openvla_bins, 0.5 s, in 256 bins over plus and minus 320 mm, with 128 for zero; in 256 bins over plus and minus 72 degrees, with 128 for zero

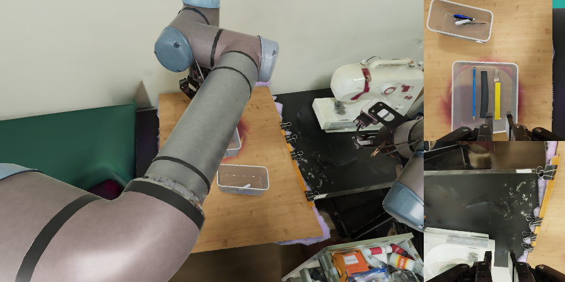R 393 -4 688, 1 -1 100, -99 15 1, 25. L -22 -114 779, 0 58 82, -99 11 -8, 19. Camera 785, 1 -58 -82

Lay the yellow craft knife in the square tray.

done
